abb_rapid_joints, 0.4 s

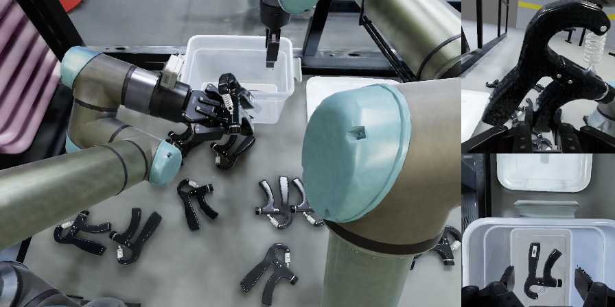R joints 99 -57 66 -100 -90 -80, 692 -61 203, -1 0 -100, -100 1 1, 73. L joints 65 -83 128 -176 -155 -142, 385 6 310, -13 -94 -31, -99 9 14, 25. Camera 75 1 765, 47 5 -88, 5 -100 -2
T_ROB_R: MoveAbsJ [98.7,-56.7,65.7,-99.7,-90.0,-79.6], vmax, fine, tool0;
T_ROB_R: g_MoveTo 73.3;
T_ROB_L: MoveAbsJ [64.8,-83.5,127.9,-176.4,-155.2,-142.4], vmax, fine, tool0;
T_ROB_L: g_MoveTo 24.8;

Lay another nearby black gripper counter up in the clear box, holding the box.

T_ROB_R: g_MoveTo 72.9;
T_ROB_L: MoveAbsJ [66.5,-84.2,127.7,-176.0,-159.0,-148.9], vmax, fine, tool0;
T_ROB_L: g_MoveTo 0.0;
